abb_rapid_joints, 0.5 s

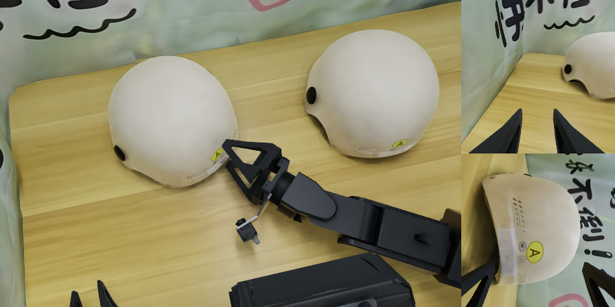R joints -7 32 57 -113 66 2 16, 320 1 79, 72 70 -5, 4 4 100, 99. L joints -61 -2 -2 138 3 13 1, 150 244 119, 96 19 -22, 20 -98 0, 34. Camera 120 45 726, 30 -6 -95, -21 -98 0
T_ROB_R: MoveAbsJ [-6.9,32.1,57.0,-112.7,66.2,1.8,15.8], vmax, fine, tool0;
T_ROB_R: g_MoveTo 98.8;
T_ROB_L: MoveAbsJ [-61.5,-2.2,-1.7,138.0,2.9,13.2,1.5], vmax, fine, tool0;
T_ROB_L: g_MoveTo 34.0;

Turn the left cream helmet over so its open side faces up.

T_ROB_R: MoveAbsJ [-11.0,25.9,56.9,-105.5,67.4,-2.1,14.1], vmax, fine, tool0;
